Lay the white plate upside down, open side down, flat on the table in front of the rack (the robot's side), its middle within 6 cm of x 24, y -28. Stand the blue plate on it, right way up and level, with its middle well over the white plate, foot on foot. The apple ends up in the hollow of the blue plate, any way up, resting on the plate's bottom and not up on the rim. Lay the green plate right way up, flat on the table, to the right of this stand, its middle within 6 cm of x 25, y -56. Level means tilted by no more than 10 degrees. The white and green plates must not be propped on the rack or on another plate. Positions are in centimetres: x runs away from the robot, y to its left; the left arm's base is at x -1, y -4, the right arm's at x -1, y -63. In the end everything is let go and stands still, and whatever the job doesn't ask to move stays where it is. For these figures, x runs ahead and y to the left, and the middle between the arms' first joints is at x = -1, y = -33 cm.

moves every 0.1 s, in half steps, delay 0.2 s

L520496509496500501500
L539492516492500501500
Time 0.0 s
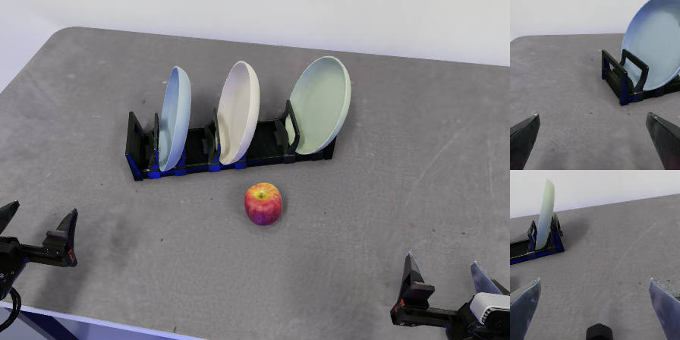C551 R563622307499519598598520497088 L422625330514524596599500485088

L550476525492498503491
L555458532496496501491
L556458534496494501495
L558462534494494501493
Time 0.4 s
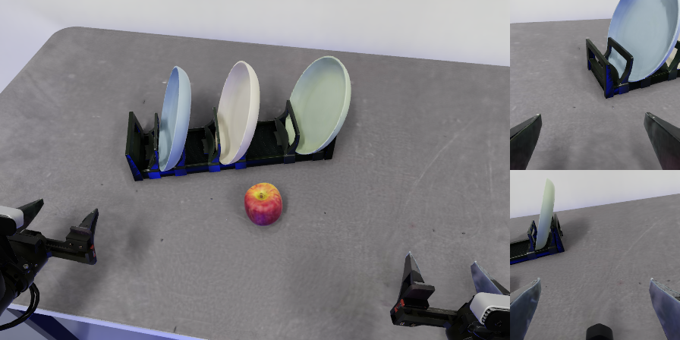C551 R563622307499519598598520497088 L431626332517533593598502482083

L560464534492496499494
L559468532492498499500
L561472529490498501493
L565474529488498504493
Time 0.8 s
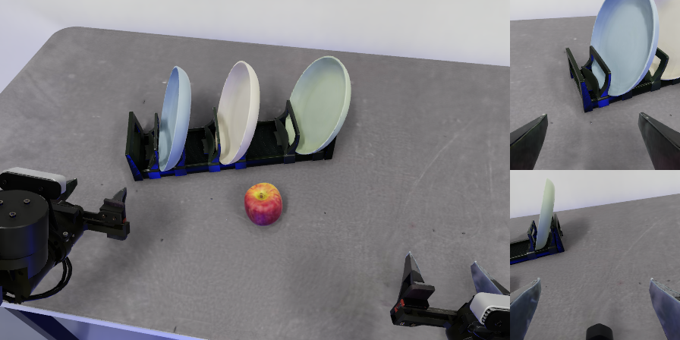C551 R563622307499519598598520497088 L443621338516539591598503482075

L563476527488498504500
L561478527488498502494
L563480529486498504494
L563480527486498504500
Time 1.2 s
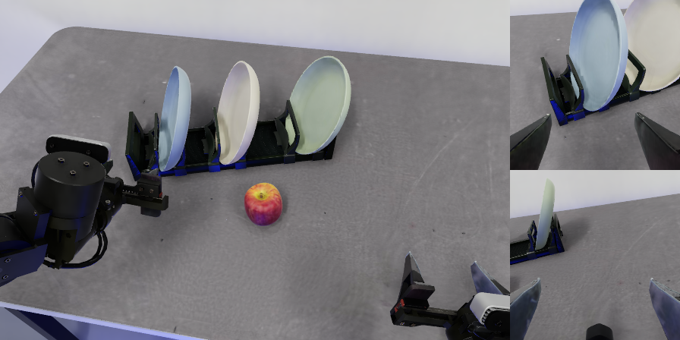C551 R563622307499519598598520497088 L456616344515546587598503481068

L561482527486498504493
L561482529486498504493
L563484527488498504500
L563488527487500506493
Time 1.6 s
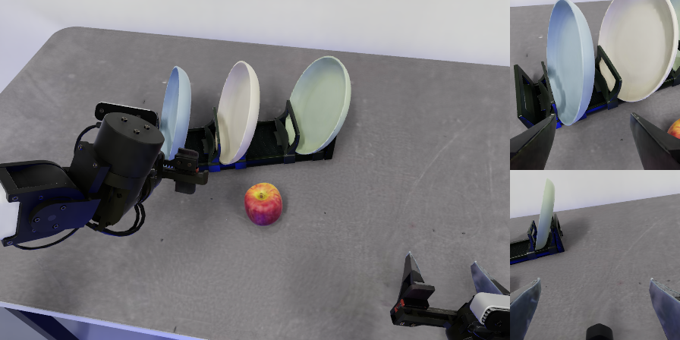C551 R563622307499519598598520497088 L468613349514555583598503481059

L565490531487500506494
L563492531486500504500
L561498527486502504494
L554502524486502504494
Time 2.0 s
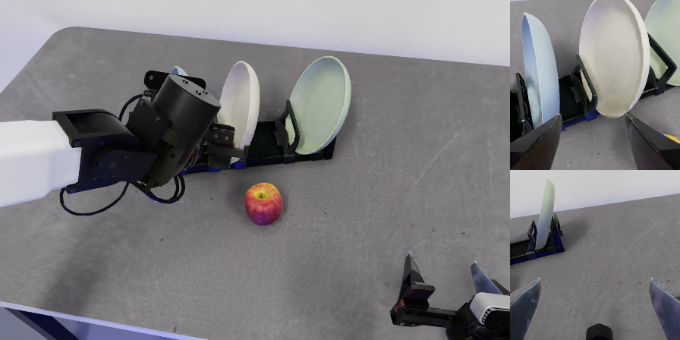C551 R563622307499519598598520497088 L481610355513561578598504481052

L546504521488500504500
L537504519490500503500
L530504514493500505500
L524504511494502503500
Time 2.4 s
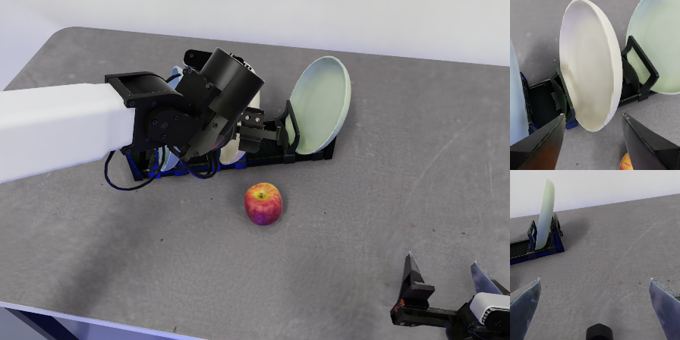C551 R563622307499519598598520497088 L490610361512567573598504480047

L520506509494502503500
L520504509
L516506510
L516506510496500503500
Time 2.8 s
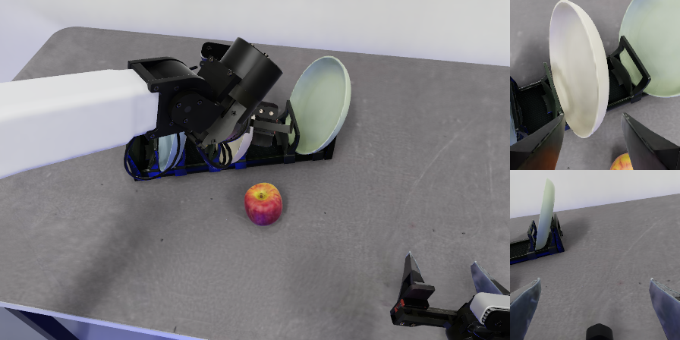C551 R563622307499519598598520497088 L495610363512570571598504479047

L516504510
L513504508
L509504507
L505504503
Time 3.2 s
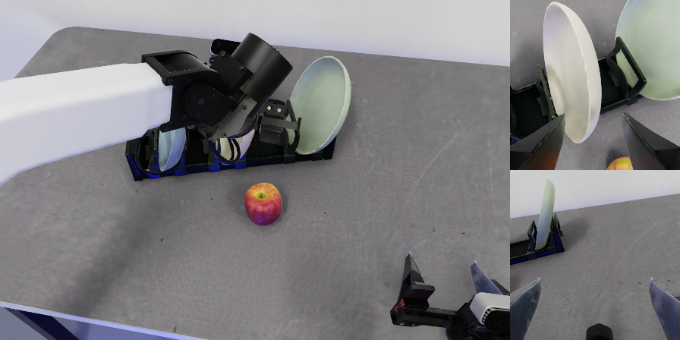C551 R563622307499519598598520497088 L497611364512571570598504479047

L504504501
L504502501
L502502502
L505502503
L505502503
L504502501
L502504502
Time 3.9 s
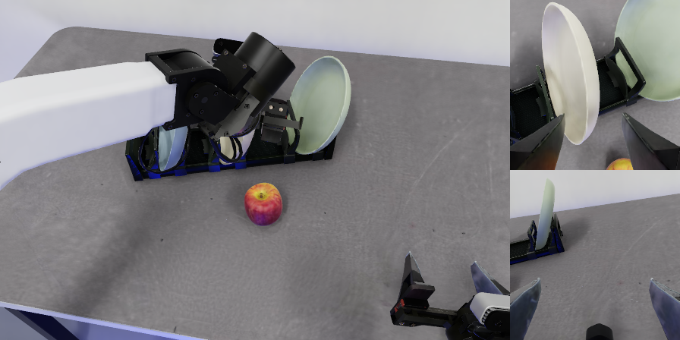C551 R563622307499519598598520497088 L498611364512571570598504479047

L502504502
L504504501
L504504501
L502504502
L502504502
L504504501
L504504501
L502504502
L502504502
L504504501
L504504501
L502504502
L502504502
L504504501
L504504501
L502504502
L509520523500498498494
L515536546499498494494
L517546556499498494494
L515546556
L516534542502502500495
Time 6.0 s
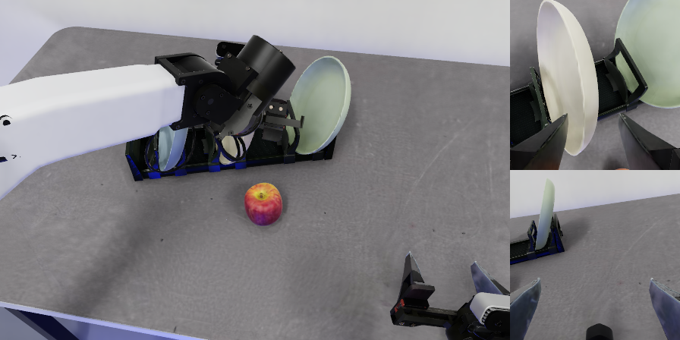C551 R563622307499519598598520497088 L498616369512571569598502481041

L513524530
L511512519502502502495
L508508513
L505506509502502500466
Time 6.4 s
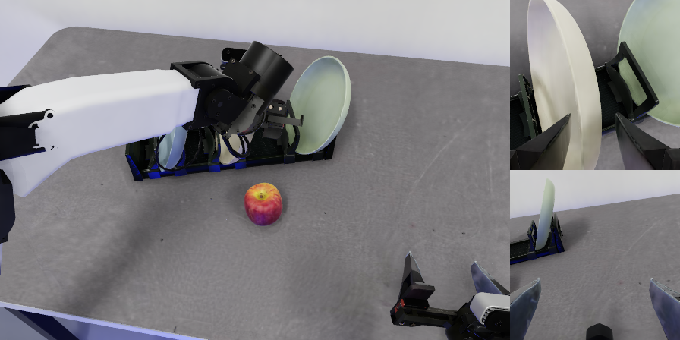C551 R563622307499519598598520497088 L500622376513571569598501481035

L505504507500500500467
L503504506500500502482
L504504501500502502491
L504504501500500502491
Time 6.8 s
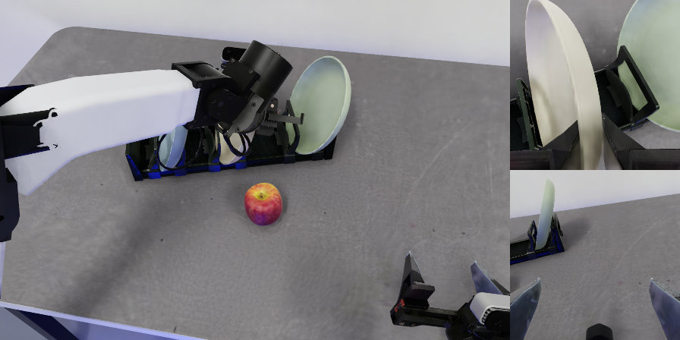C551 R563622307499519598598520497088 L500622377513571569598500481011

L505504503500500502491
L508482501
L512460500
L519434489
L521420479
L520424471
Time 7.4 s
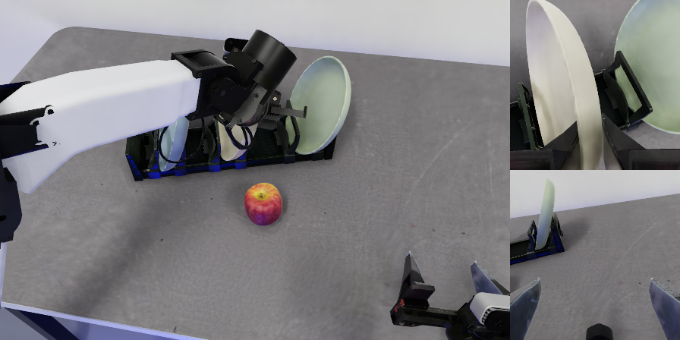C551 R563622307499519598598520497088 L502617377514571569598500480010

L516430469
L506466483501498506491
L499494494501498506491
L495504505
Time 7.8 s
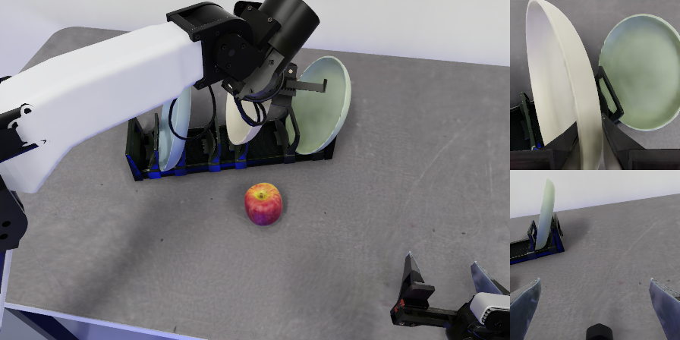C551 R563622307499519598598520497088 L506602371515571569598499479010

L497502507
L497502507
L497502507
L499502506
L499502506
L499500506
L499500506
L499500506
L499500506
L499500506
L499500506
L499500508
L499500508
L499500506
L499500506
L499500506
L499500508
L499500508
L499500506
L499500506
L499500506
L499500506
L495488493497498496491
L493476479492500489491
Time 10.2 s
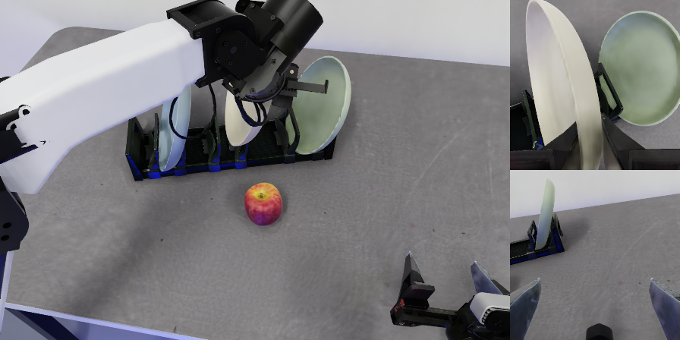C551 R563622307499519598598520497088 L506601371514571569598500479010

L487462455485504480491
L483452442482504474491
L485466452483504478491
L486478447481504479491
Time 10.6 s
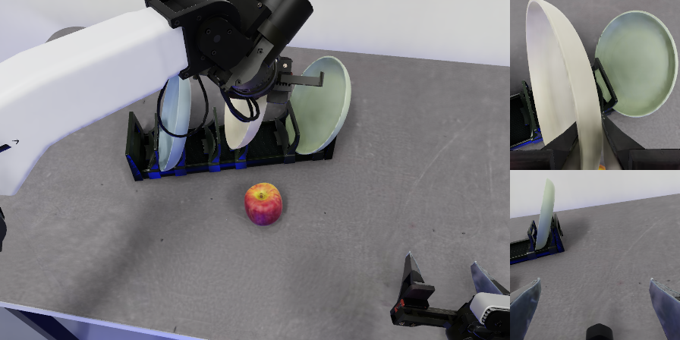C551 R563622307499519598598520497088 L504596365520574565597491479010

L483482438476506475491
L486482449483504478491
L486484447482504476491
L483494438478506473491
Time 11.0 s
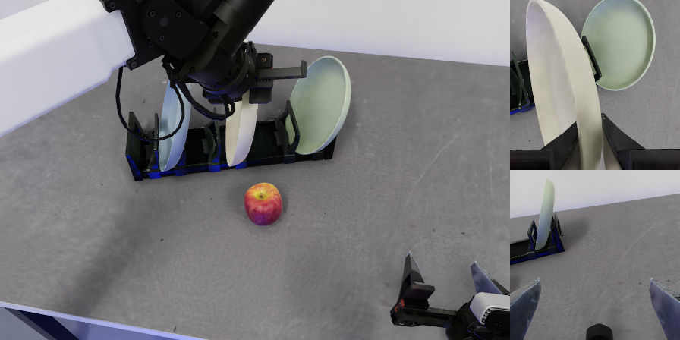C551 R563622307499519598598520497088 L500590354534577554594473480010

L489492453485506478491
L491494455484504474491
L485506444479506471491
L480514432475508465491
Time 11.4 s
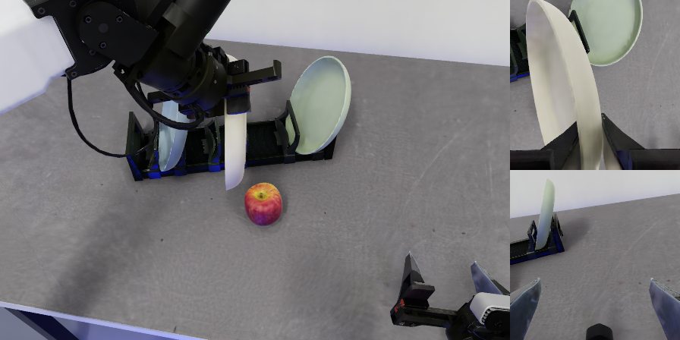C551 R563622307499519598598520497088 L496590345544578545590460482010

L480514434476508463491
L483524440476508463491
L483530442476508463491
L495512464486506474491
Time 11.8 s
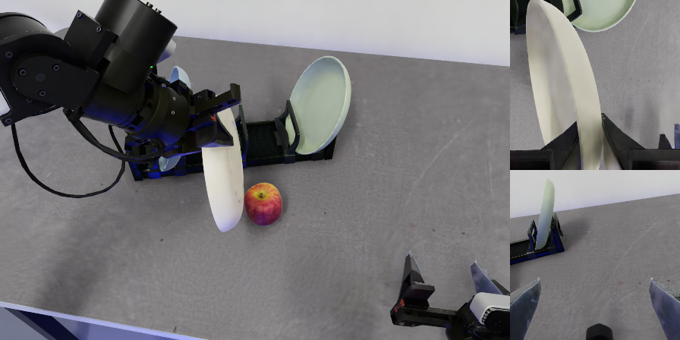C551 R563622307499519598598520497088 L490596333559574532580442488010

L496514470486506474491
L489530465483506468491
L491524469486506476491
L496522474486508474491
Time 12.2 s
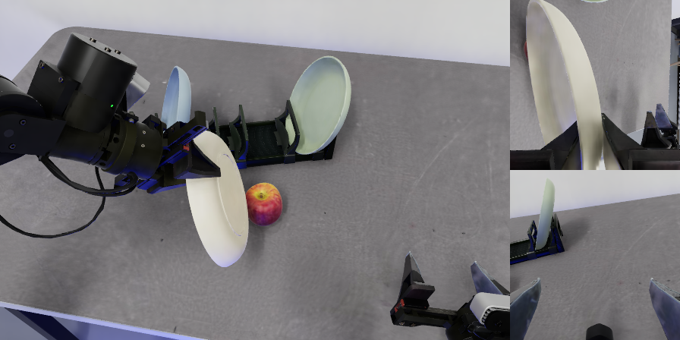C551 R563622307499519598598520497088 L486603326571567522569428495010

L492532475485508468491
L494528477486508476491
L497524480490508475491
L493532483490508473491
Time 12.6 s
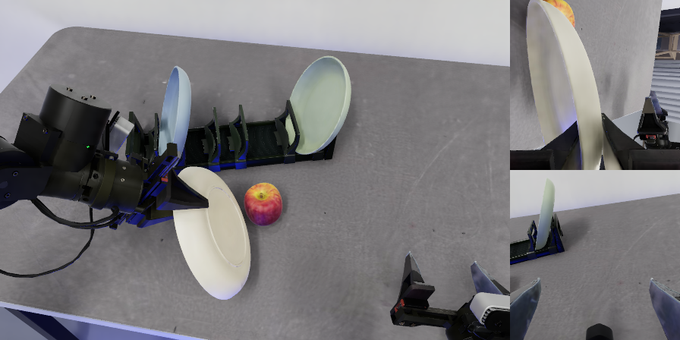C551 R563622307499519598598520497088 L483612320580559514559419504010

L494532487491506481491
L501512492498506488491
L493514493500504498514
L485516494
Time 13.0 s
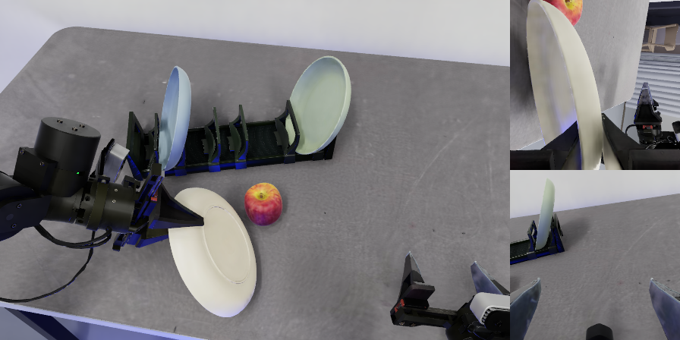C551 R563622307499519598598520497088 L482618318587549509548413507010

L474524492499502504505
L470520490501504504500
L468524489501506506506
L468530489501506506508
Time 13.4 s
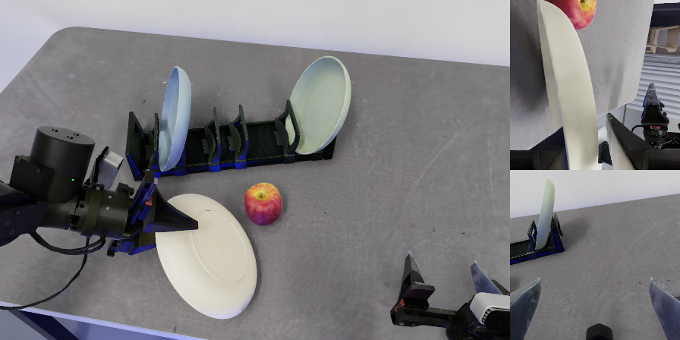C551 R563622307499519598598520497088 L478622318586550510550414509020

L470536488501506506513
L472536488501506506509
L474540490501506508512
L476542491499506508508
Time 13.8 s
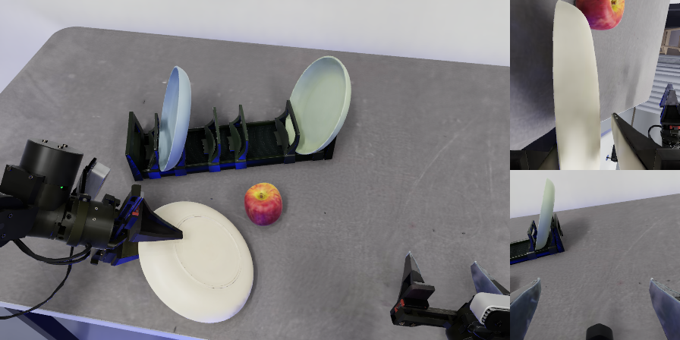C551 R563622307499519598598520497088 L471629317583555509554417509031

L480544491499506508513
L483544492501504508510
L487546496503504508516
L492546499503504508512
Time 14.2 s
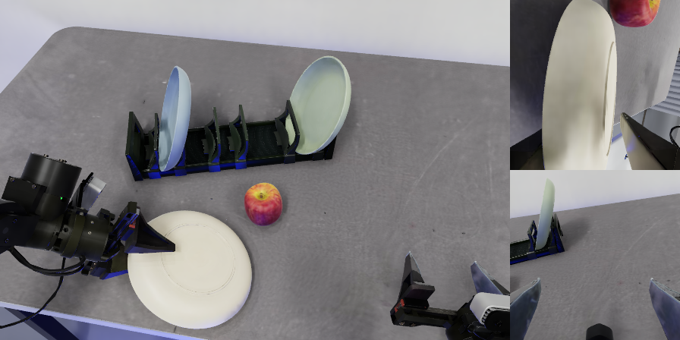C551 R563622307499519598598520497088 L467638316579561507560420510047

L484532498503504508508
L471516498503502508500
L467508495501502508500
L466506491500504510500
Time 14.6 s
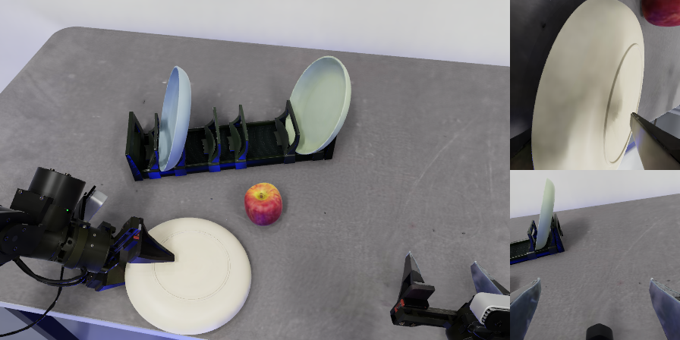C551 R563622307499519598598520497088 L463645316575565507565424510061

L468504491500504510500
L469500493501504510500
R492498515498504500500 L467496493501504506500
R482496531494508499500 L465494493501506504500
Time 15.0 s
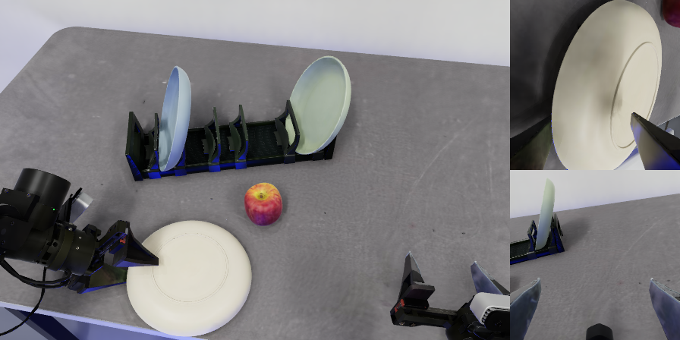C551 R563622307499519598598520497088 L456647315571570507570429511062

R477484550492518499492 L477476495507508503500
R477472560494524499492 L492460499515508504500
R488474542502520502495 L498468500512506502500
R486478543500518502493 L500460510515508506500
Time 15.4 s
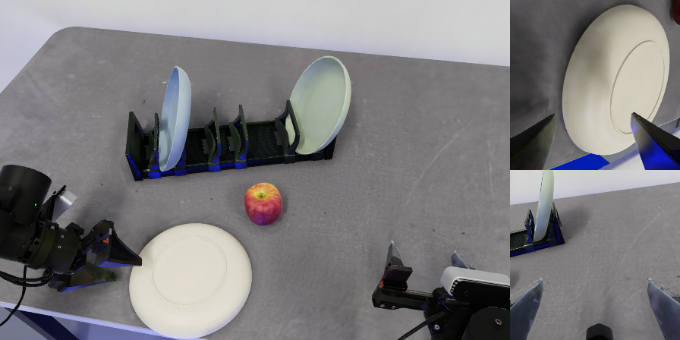C551 R557623313503528596598517492083 L451645315568573508573432508062

R474482554492520501494 L499442520524510509500
R475484550494518501500 L501442520525508506500
R477486548494520501493 L504448524523508507493
R472488555490520500493 L507444531526510510493
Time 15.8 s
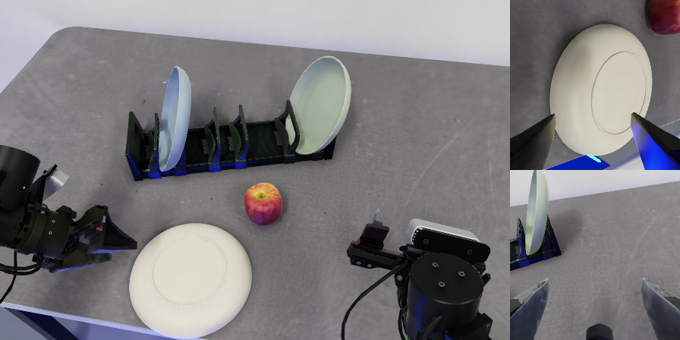C551 R553620323514531594597516481075 L450636319565574516576435496062

R477492546490518500500 L507450531524510509500
R479496546488518498493 L509452535524508509500
R474496553486520498494 L512450543528510510500
R476498544490516498500 L512454541526508508500
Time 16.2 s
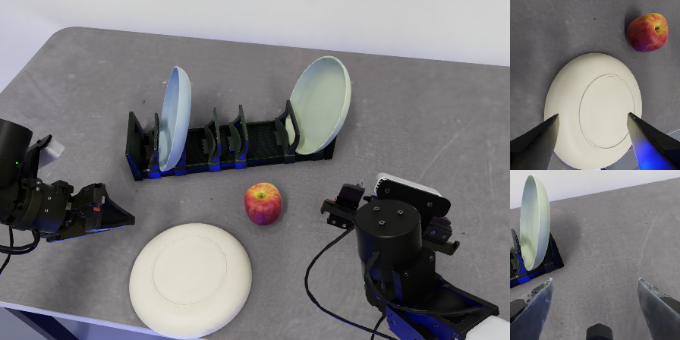C551 R546616334525537590594514468065 L451626326561575526580442483056

R478502544488518498493 L515456544527508508494
R474500553485520496494 L518454552530510510494
R478502544488518498500 L517458548527510506500
R482508543487518496493 L518462550527508508500
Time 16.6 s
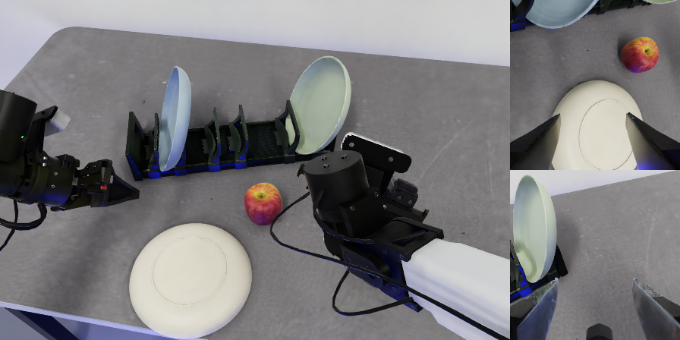C551 R541615343533542585591511460058 L453619333557574535582450472052

R480506554485520496493 L521462558530510510500
R483508545487518496500 L520464552527510508500
R491512534489516496495 L519474546525508506493
R495512531489514496495 L520480541523508507493
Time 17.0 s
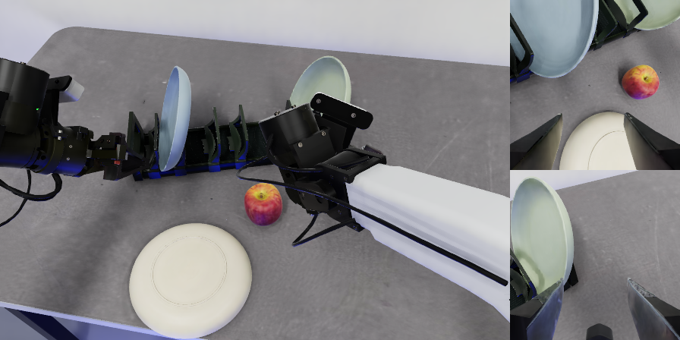C551 R535614354541548578586507450050 L456613344555571544583460461051

R494510529491512495500 L520482541521508505500
R499512522491510495500 L517482534519506503500
R501512518493510495500 L514484526515506504500
R502512516493508495500 L513486522513506504500
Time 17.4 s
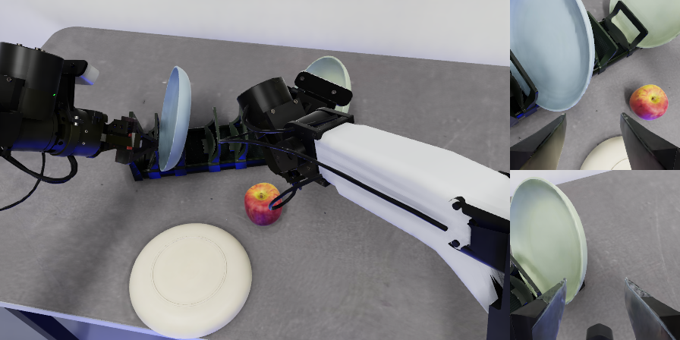C551 R532614360546551572583504444046 L459611352553568551583469454044

R502512514495508495500 L513490518512506502500
R504512514495508495500 L512492514510504500500
R504512514495508495500 L512492514510504500500
R504512512493508497500 L510496515509506503500
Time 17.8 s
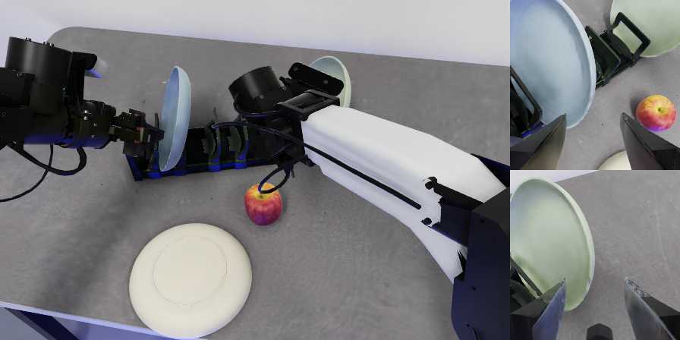C551 R531615364549553569581503441046 L460610356553565555583474451044

R504512512495506497500 L510496513507506503500
R505512505495504495500 L507494507504504501500
R504512501497502494500 L507490503
R506512499 L506492501
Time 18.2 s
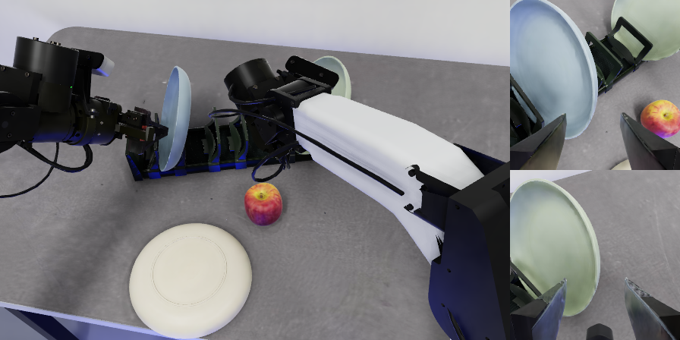C551 R531615366551554567579502439046 L461611358552564556583477449044

R506510499 L506492501
R504510499 L506492501
R504508501 L506492501
R506508501 L506492499
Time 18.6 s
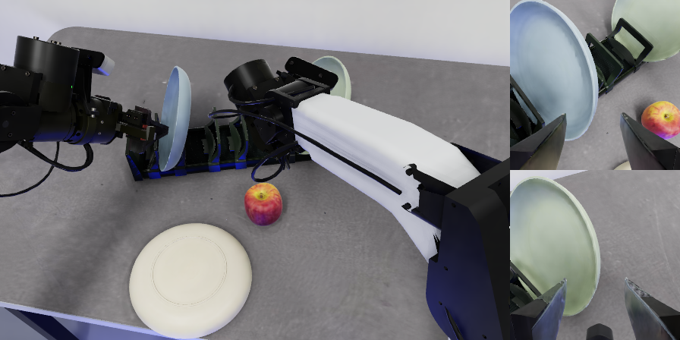C551 R531615366551554567579501439046 L461610358552564556583478449044

R506508501 L504496499
R506508501 L504498499
R504508499 L504496499
R504508499
R504508499
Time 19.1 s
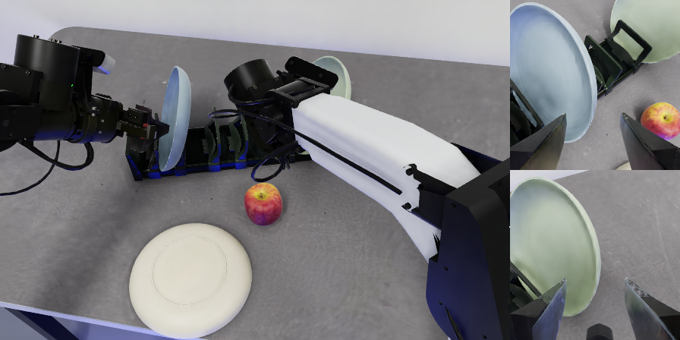C551 R531615366551554567579501439046 L462610359552564557583478448044

R504508499
R504508499
R502506500
hold
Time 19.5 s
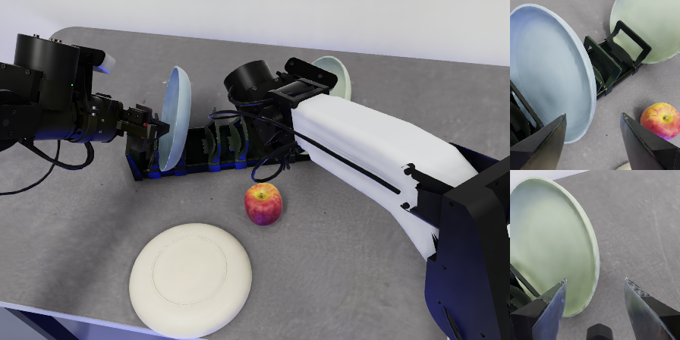C551 R531616366552553567579500438046 L462610359553563557583478448044

hold
hold
hold
hold
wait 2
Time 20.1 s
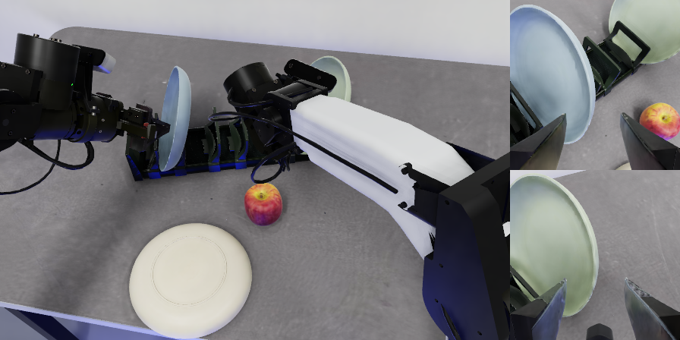C551 R531616366553553566579499438046 L462609359553563557582478448044

hold
R512516512499502506492 L510516513501500496494
R522532523498502512492 L522530525502500490494
R527540532498500510492 L529536532501500492493
R524540537499498506500 L531532534501500496495
R515530530498496502494 L527522528502498498493
R512522525 L518514526504496497495
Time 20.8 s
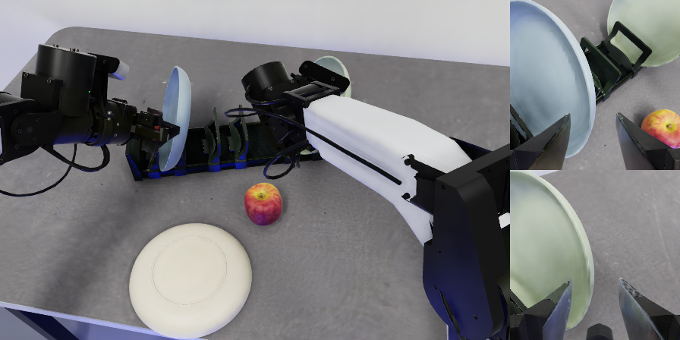C551 R537621371552556565577502436036 L466615363556562556581475447037

R504514516500498502493 L509506519502496498493
R501510510500498502495 L504504514502496500495
R497506505500498502472 L501500508502496500471
R496504503501498504474 L499500504500496500473
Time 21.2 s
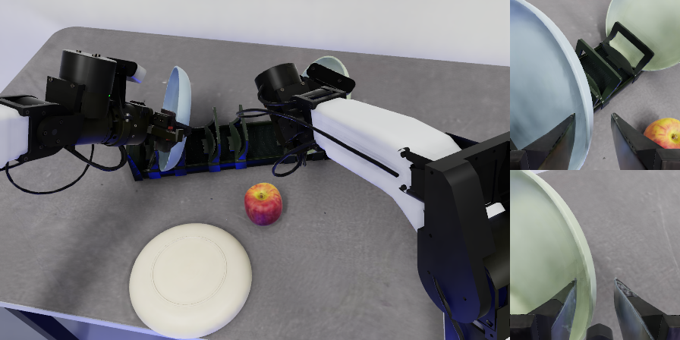C551 R539625374552556565577502436028 L470618366556561556580475446028

R496504501498498502488 L497500505500498500487
R498504500498498502495 L497500505
R498504500498498502495 L497500505
R498506500498498502495 L496500503
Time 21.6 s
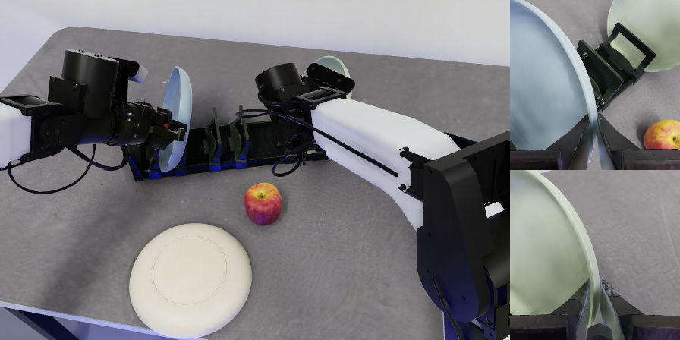C551 R539625375551556565578502437006 L470619366556561556581475447005

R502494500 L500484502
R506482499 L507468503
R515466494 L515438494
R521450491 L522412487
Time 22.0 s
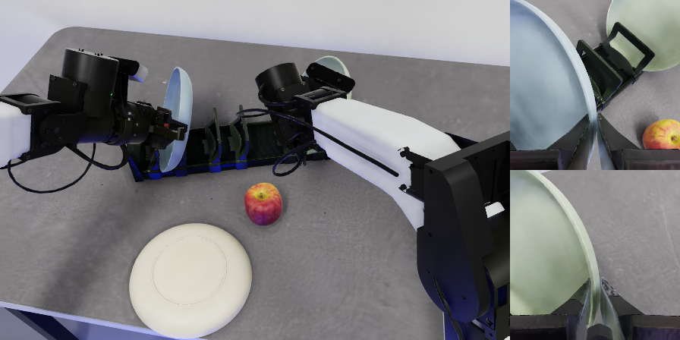C551 R539625375551556565578502437006 L470618366556562555581474447005

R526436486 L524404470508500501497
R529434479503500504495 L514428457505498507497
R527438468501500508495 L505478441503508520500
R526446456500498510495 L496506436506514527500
